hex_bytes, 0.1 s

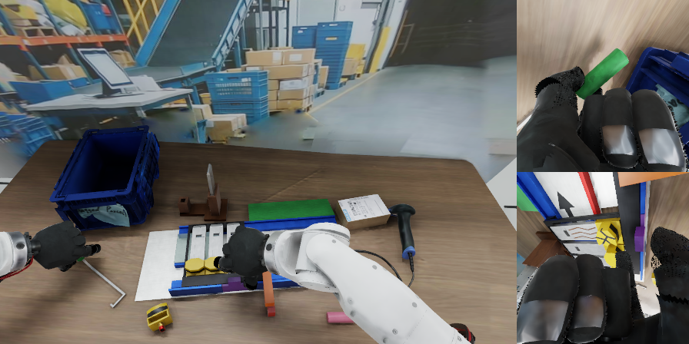R -43 602 275, -17 97 -19, 74 0 -68, 30, tips -16 -120 191, -12 -167 191, -19 -128 102, 4 -122 105, 16 -120 95. L -448 647 344, -7 100 4, 53 0 85, 18, tips -15 119 192, -17 153 195, -21 118 118, -1 113 120, 10 115 110. Camera 684, 0 71 70, 100 1 0

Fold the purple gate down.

7FF801804800800800A648008008008008008008008008008008008008008008008007FD804800800800FFF800800800800800800800800800800800800800800800
